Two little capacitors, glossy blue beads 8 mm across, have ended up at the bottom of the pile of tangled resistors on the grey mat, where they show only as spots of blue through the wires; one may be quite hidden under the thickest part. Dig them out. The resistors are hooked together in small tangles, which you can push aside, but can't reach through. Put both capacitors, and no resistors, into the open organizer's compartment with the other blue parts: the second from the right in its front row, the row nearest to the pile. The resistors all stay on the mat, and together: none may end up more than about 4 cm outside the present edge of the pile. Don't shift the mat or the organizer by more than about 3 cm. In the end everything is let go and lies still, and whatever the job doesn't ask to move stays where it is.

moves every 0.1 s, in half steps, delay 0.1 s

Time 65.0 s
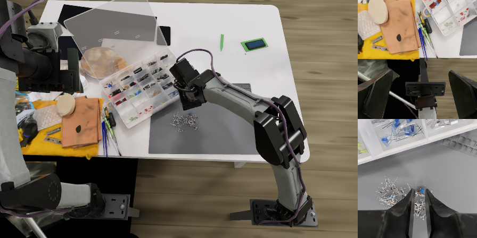C566 R507697350485591538595502532015 L422630327502588547600499498087

hold
hold
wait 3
R502508498
R505514494498500500500
R505520490496500498500
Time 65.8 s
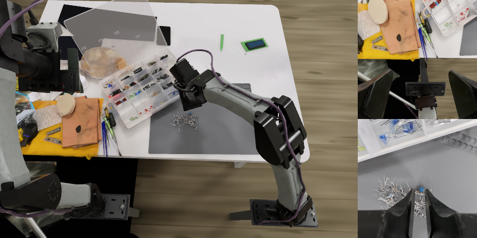C566 R508698349486592537595501532015 L422630327502588547600499498087

R503520494
R500518496
R500524496498500498500
R498524498498500500500
R496522502
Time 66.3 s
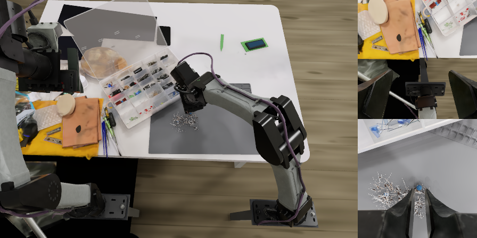C566 R510700347488593535595500532015 L422630327502588547600499498087

R498526502498500500500
R498530500496500498500
R496530500
R498530500
R496530500
R498530500
R498528500
R496530500
R496526502
R496516502
R494504503
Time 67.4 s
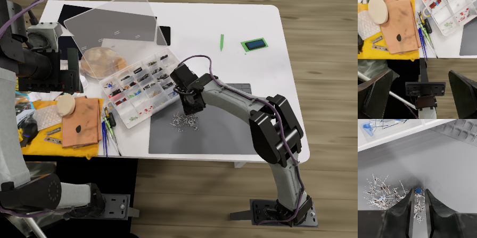C566 R510703347490594533595499532015 L422630327502588547600499498087

R494504503
R496502504
R496504504
R498504502
hold
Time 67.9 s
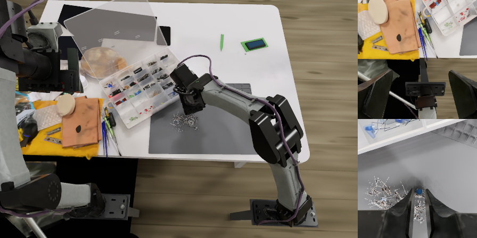C566 R510703347489594534595500532015 L422630327502588547600499498087

hold
R498502500500500500492
R500502500500500500492
R503502494
R503502492
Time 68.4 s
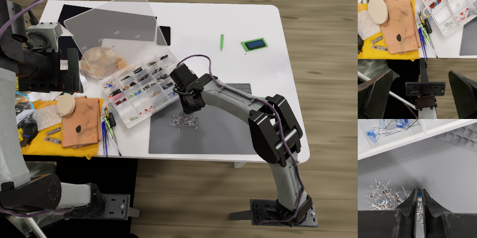C566 R509703348489593535595500531007 L422630327502588547600499498087

R503502492
R503502492
R503502492
R503502492
R503502494
R503502494
R503502494
R503502494
R503502494
R505502494
R503500494
R502500496
R502500496
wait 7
R500488500502498502500
R498474502504498504500
R495456506507498507500
R493436509511498509500
R486416519515496514500
R476394532522492518500
R466376551528488523500
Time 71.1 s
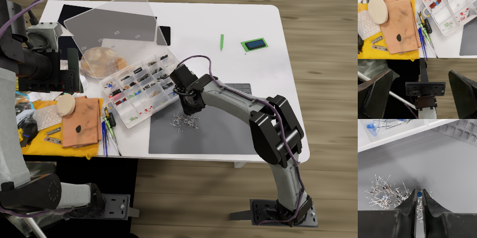C566 R509702346489593534595500532007 L422630327502588547600499498087

R457362568535482526500
R459374566534484524500
R456372574536482524500
R455370580537480526500
R460378574536484524500
